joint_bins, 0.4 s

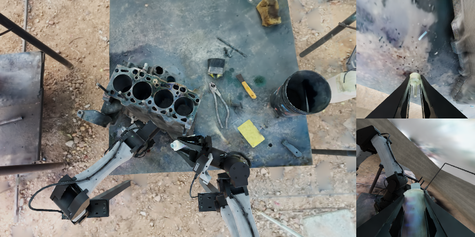R joints 8 55 34 34 -60 -23, 252 -130 346, 37 92 12, 74 -37 56, 35. L joints -46 120 89 -60 0 -81, 272 29 38, 0 1 -100, 58 -82 -1, 20. Camera 226 -127 981, 17 -1 -99, -5 -100 0

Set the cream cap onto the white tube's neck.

128 128 128 128 128 128 64 128 122 128 126 131 128 27
